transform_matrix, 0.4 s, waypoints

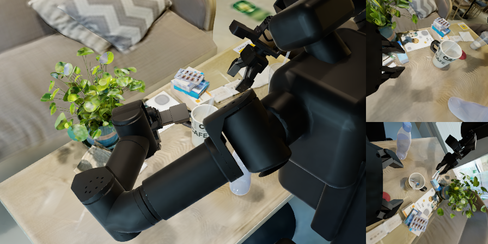R 364 -147 218, 22 59 -78, 84 -53 -16, 87. L 415 136 129, 25 -41 -88, -83 37 -41, 39. Camera -334 710 1164, 51 -47 -71, -68 -73 0
right matrix: 0.504 0.836 0.219 0.364 0.617 -0.525 0.586 -0.147 0.605 -0.160 -0.780 0.218; gripper: 0.087
left matrix: -0.496 -0.832 0.247 0.415 -0.831 0.374 -0.411 0.136 0.250 -0.409 -0.878 0.129; gripper: 0.039

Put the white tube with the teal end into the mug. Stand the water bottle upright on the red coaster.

right matrix: 0.288 0.954 0.080 0.305 0.651 -0.256 0.715 -0.122 0.703 -0.154 -0.695 0.236; gripper: 0.074
left matrix: -0.305 -0.926 0.221 0.420 -0.823 0.139 -0.551 0.182 0.480 -0.350 -0.804 0.110; gripper: 0.044
